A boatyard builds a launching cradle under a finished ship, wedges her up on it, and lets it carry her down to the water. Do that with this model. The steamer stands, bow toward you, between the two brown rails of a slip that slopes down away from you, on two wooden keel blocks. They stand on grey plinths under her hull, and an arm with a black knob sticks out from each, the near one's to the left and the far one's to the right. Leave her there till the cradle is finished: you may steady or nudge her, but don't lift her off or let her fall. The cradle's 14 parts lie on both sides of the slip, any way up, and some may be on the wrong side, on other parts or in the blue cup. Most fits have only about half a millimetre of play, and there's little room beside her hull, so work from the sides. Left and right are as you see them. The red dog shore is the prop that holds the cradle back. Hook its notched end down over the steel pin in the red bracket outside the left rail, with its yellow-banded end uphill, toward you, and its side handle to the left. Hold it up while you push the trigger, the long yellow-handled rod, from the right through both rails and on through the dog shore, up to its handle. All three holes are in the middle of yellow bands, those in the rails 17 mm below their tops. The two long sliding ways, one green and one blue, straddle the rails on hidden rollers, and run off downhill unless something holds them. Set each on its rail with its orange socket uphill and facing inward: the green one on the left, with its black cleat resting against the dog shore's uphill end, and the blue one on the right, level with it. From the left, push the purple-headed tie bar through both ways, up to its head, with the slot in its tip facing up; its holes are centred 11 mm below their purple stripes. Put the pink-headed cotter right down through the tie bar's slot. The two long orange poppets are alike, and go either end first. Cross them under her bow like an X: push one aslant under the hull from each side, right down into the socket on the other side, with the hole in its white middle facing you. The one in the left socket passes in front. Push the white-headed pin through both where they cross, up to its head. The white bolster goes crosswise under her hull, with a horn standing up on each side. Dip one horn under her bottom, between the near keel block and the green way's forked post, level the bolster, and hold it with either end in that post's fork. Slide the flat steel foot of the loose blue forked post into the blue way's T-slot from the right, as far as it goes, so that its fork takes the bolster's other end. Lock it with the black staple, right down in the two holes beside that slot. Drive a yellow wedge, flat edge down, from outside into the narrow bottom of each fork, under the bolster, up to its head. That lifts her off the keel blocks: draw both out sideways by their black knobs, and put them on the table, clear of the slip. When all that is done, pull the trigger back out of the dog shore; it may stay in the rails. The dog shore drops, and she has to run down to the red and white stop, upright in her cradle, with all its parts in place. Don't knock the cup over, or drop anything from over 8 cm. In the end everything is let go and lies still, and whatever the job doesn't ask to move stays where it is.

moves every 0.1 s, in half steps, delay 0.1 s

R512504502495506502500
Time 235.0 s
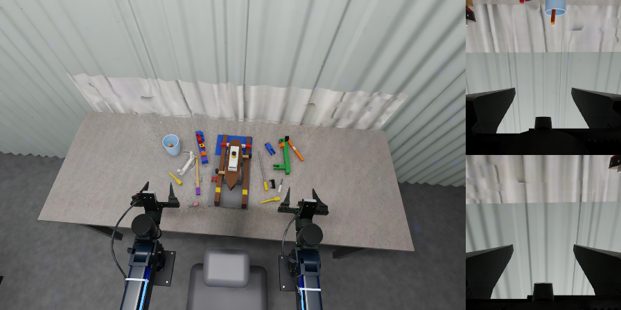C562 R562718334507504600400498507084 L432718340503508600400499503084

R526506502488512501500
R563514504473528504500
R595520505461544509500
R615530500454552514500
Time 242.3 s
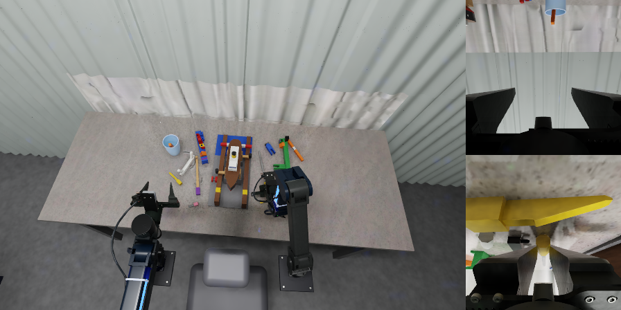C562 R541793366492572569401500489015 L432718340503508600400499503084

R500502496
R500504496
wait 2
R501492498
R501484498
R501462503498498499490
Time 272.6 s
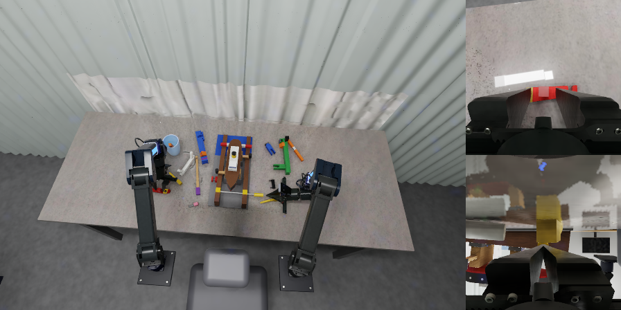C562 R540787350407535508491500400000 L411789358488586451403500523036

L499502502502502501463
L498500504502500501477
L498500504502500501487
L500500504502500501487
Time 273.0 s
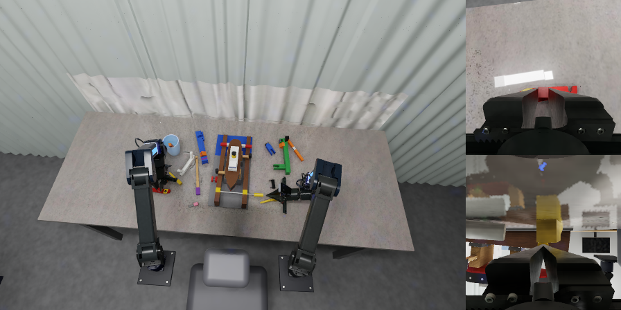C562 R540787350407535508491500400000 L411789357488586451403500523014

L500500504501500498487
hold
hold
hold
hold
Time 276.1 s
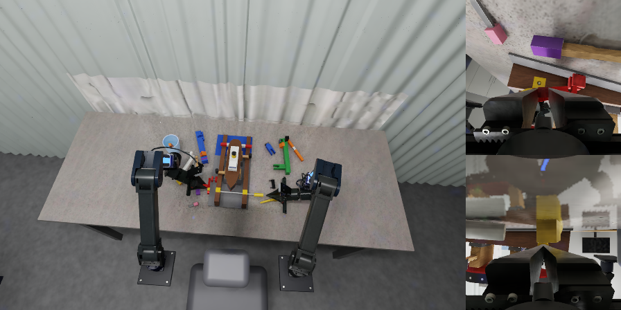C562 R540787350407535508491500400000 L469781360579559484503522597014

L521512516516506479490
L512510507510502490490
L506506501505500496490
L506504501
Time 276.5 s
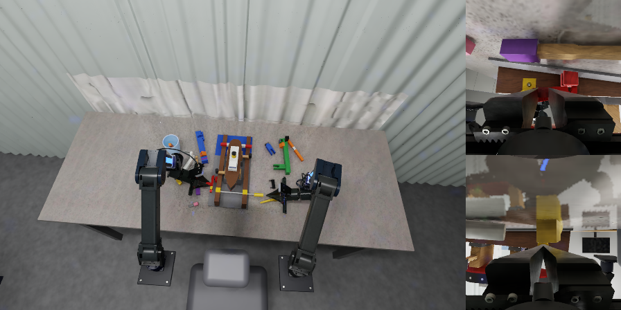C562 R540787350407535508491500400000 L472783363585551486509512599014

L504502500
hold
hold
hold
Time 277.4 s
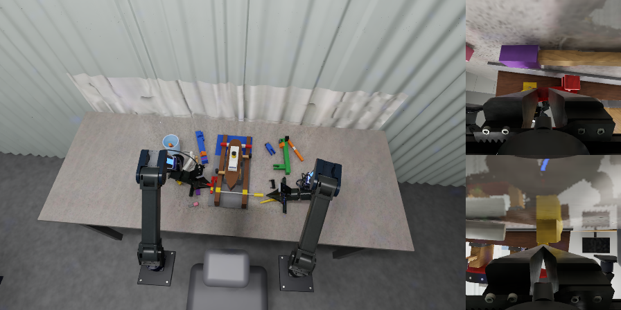C562 R540787350407535508491500400000 L473785362585551486509512599014

L501508503
L503506504
L502506501
L502508501
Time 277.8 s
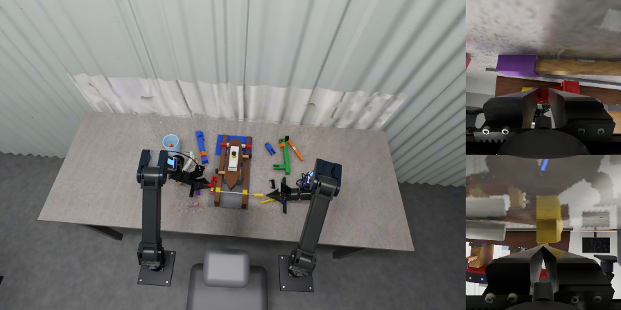C562 R540787350407535508491500400000 L473787362585551487509511599014

L502504501
hold
hold
hold
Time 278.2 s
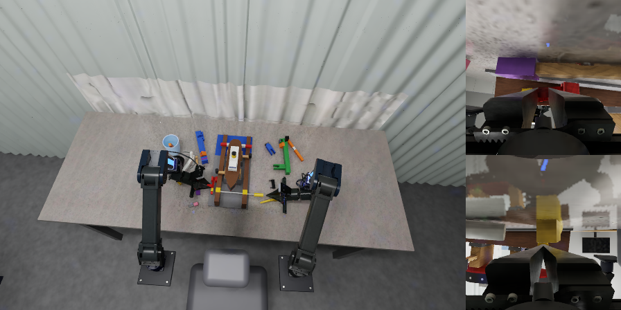C562 R540787350407535508491500400000 L473788362585551487509511599014

R488500501
R477498501
R472496506
R474494511
R481496510
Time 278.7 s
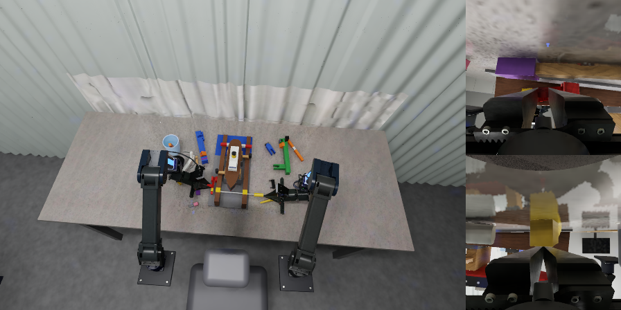C562 R536787349407535508492499400000 L473788362585550487509511599014

R489496508
R489494508
R486494506501500503500
R485494508
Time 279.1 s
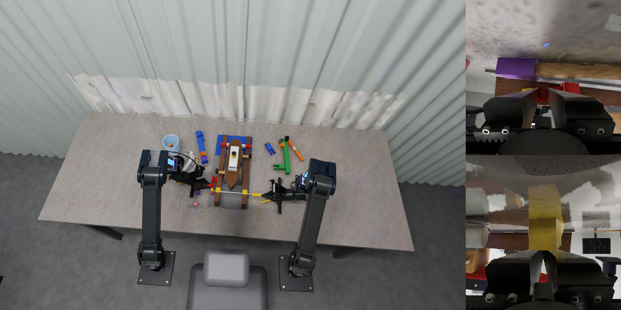C562 R534787350407535508491499400000 L473788362585550487509511599014

R483494507
R487494507
R494494506
R499494506
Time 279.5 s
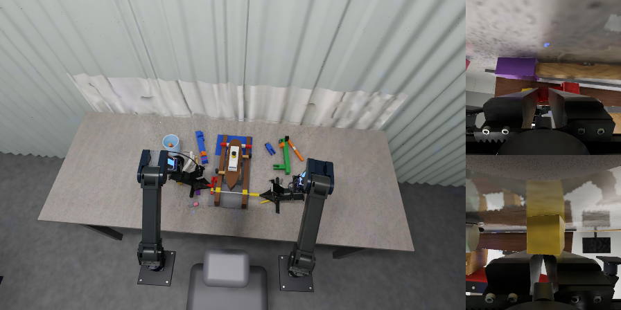C562 R531787350407535507492499400000 L473788362585550487509511599014

R499494506
R499494506
R498494504
R499496502
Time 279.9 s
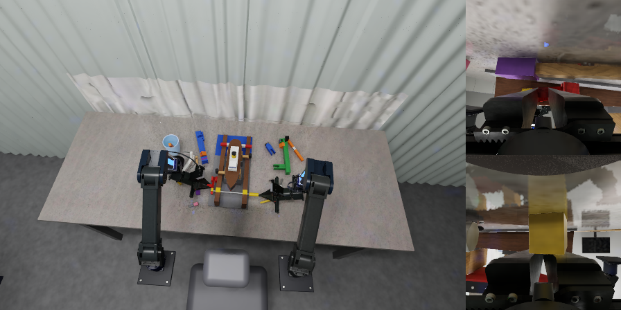C562 R531787350407535507492499400000 L473788362585550487509511599014

hold
hold
hold
R495500502
R487500502
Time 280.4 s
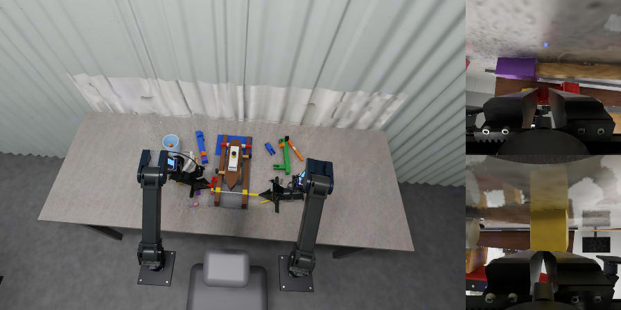C562 R531787351406534508491499400000 L473788362585550487509511599014

R489500503
R487500502
R487500502
R490500502
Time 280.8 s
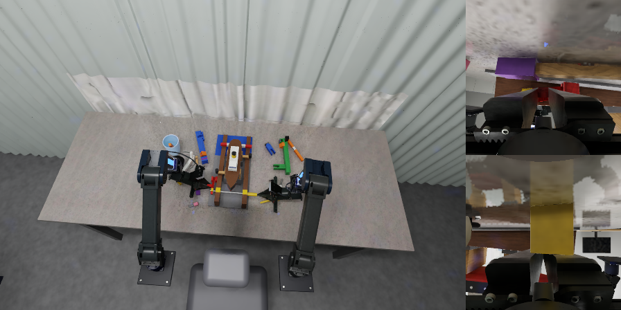C562 R529787351406534508492500400000 L473788362585550487509511599014

R495500502
hold
hold
hold
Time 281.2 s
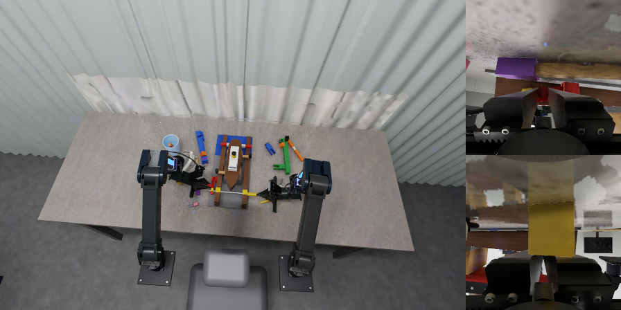C562 R529787351407535509490499400000 L473788362585550487509511599014

L500500500500500500514
L500500500500500500512
L500500500500500500509
L499490502
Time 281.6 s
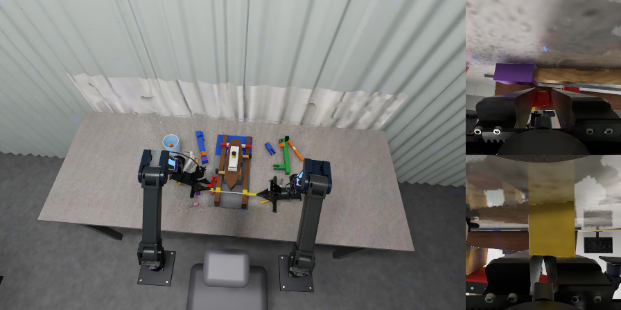C562 R529787351407535509490499400000 L473790362584553486510510599024

L499488502
L499490502
L501492503
L501492503
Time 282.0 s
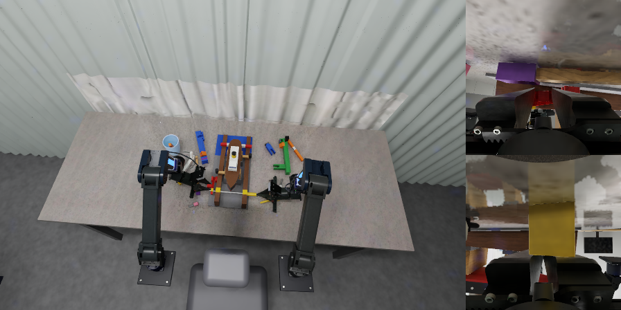C562 R529787351407535509490499400000 L473789362585552486509511599025

L502496501
hold
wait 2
R504498500 L497490501
R509496500 L492484502
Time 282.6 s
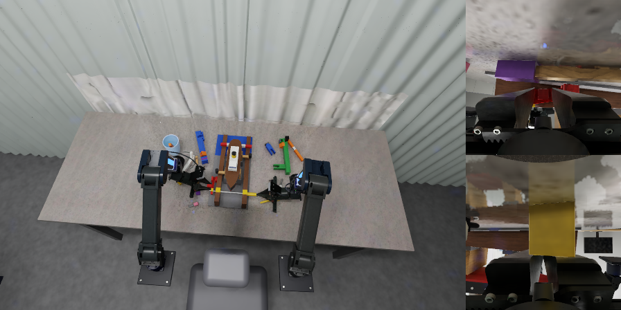C562 R529787351407535509490499400000 L473788362585551487509511599025

R520494497 L479464505498498504500
R532492495 L471448507497498505500
R540490494496500498500 L460428511492490519500
R546492495494500494500 L457420509486482531500
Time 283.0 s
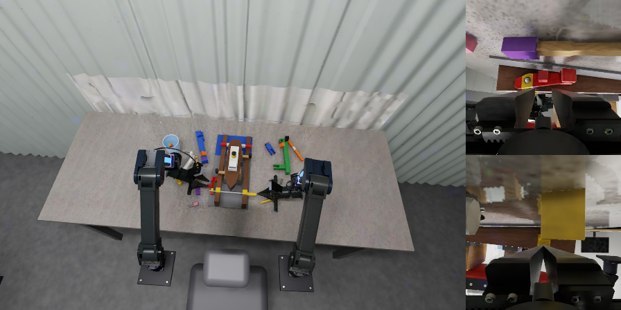C562 R530785352406534507493501400000 L470780364584552487507512599025

R541492504487490477500 L448410504480466542500
R536492513482482461500 L444406499477456547500
R540470528480476440540 L436404493478446550500
R540456531475474428540 L432406487481440549500
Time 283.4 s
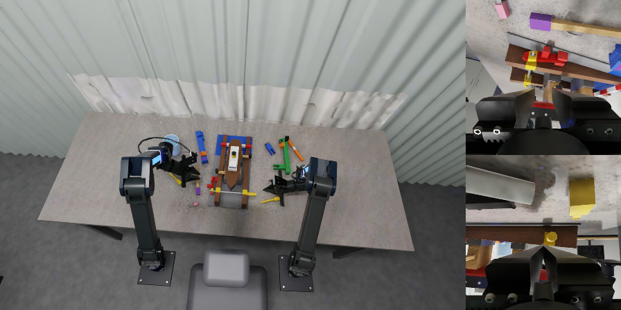C562 R537781356412548500499498400004 L461761365571570498484520597025

R549434526475480419538 L429410476485430544500
R560422516476486417518 L426412472490424540500
R568448518482492415506 L423416466496418534500
R571478524488496416500 L423418461500416530500
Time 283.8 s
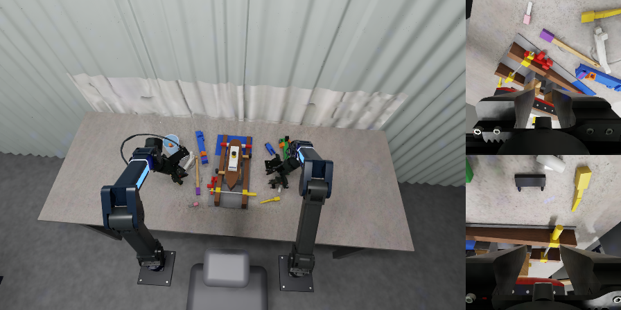C562 R542768365445582484511488401046 L449742360548586518441516579025

R577532539495502416500 L422424454507414524500
R579568556502504415500 L421428453512412520500
R576580570510506417500 L426438452516414513500
R571570579518508419500 L430444453520418509500
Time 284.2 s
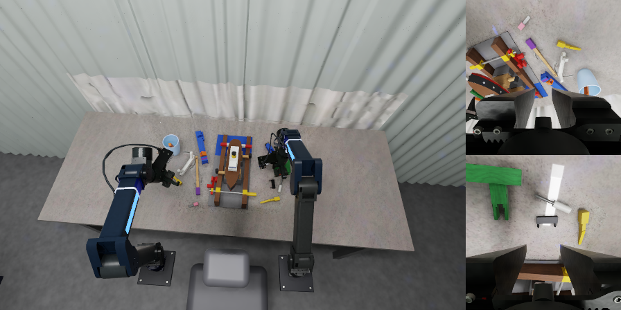C562 R551773374491598484507485401046 L437727350521589540408503540025

R563546574521508430500 L438454458522430505500
R552532564521508439500 L445460466520438504500
R544518541515508458500 L460472481514456503500
R536512526511508472500 L471480491512470502500
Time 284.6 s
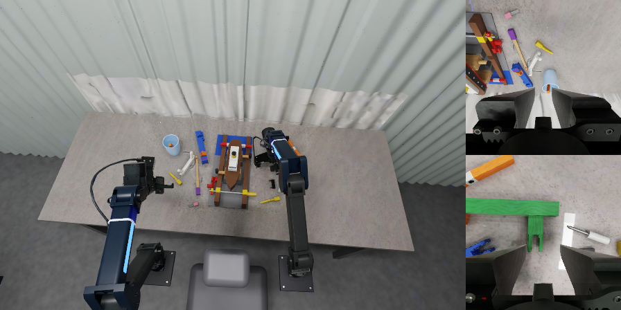C562 R556781387529596497502497400047 L428720341500584554400499502025

R533504511505506482500 L482488500508486502500
R530502503502506488500 L486490504507492504500
R526502498499504493500 L489492508504496505500
R526504498498504495500 L491492509506496506500
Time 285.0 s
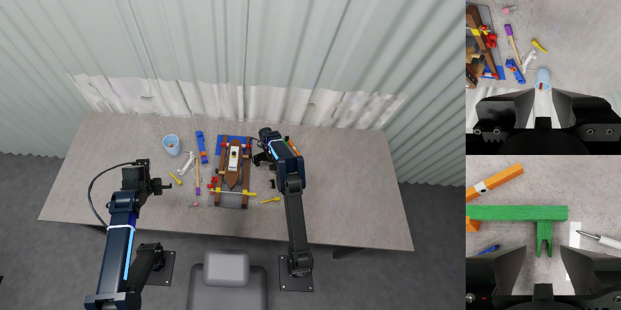C562 R557782390535594501500501400047 L426719339497583555400500494025

R526504498498504495500 L491490509506496506500
R523502499498502495500 L491490509506496506500
R519502499498502495500 L492492507505496503500
R513502498 L495494504
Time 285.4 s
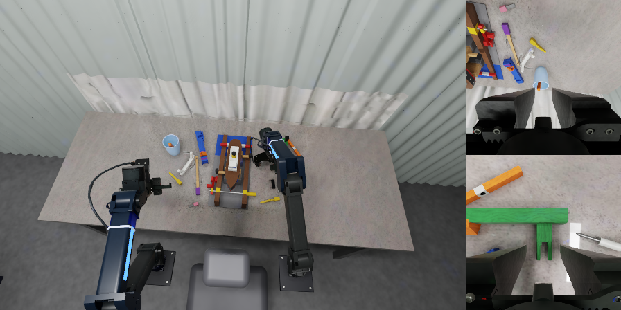C562 R559782390536593500499501400047 L425718340495583556400499493025

R506502497 L498496504
hold
hold
hold
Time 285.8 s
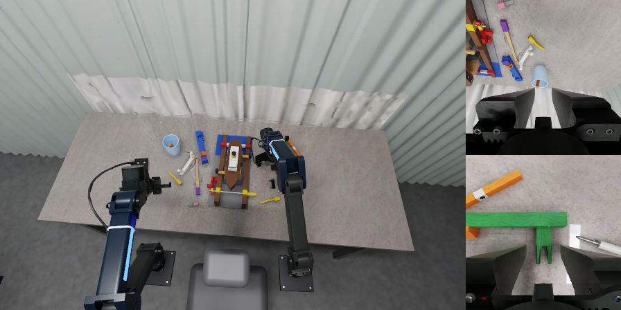C562 R560783389537593500499500400047 L425718340494582557400498492025

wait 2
R504506502
R506514501
R512528502
R516538504
R516538504
R513532505
